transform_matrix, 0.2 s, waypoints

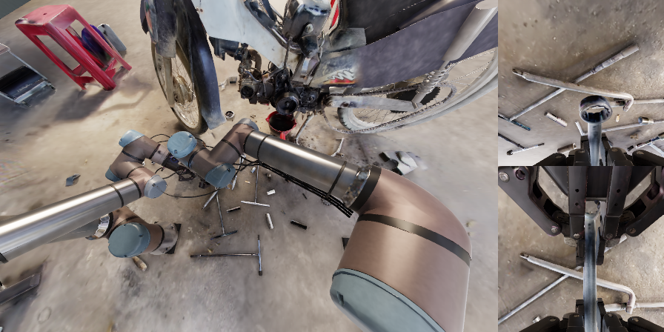R 271 218 163, 0 0 -100, 97 -26 0, 16. L 287 282 160, -18 -69 -70, 96 -26 0, 15. Camera 72 -2 782, 41 8 -91, 8 -100 -6
right matrix: 0.255 0.967 0.001 0.271 0.967 -0.255 -0.002 0.218 -0.002 0.002 -1.000 0.163; gripper: 0.016
left matrix: 0.189 0.964 -0.184 0.287 0.679 -0.264 -0.685 0.282 -0.709 0.005 -0.705 0.160; gripper: 0.015

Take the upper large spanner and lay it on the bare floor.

right matrix: 0.258 0.966 0.001 0.270 0.966 -0.258 -0.002 0.217 -0.002 0.002 -1.000 0.166; gripper: 0.032
left matrix: 0.189 0.964 -0.184 0.287 0.679 -0.264 -0.685 0.282 -0.709 0.004 -0.705 0.161; gripper: 0.000
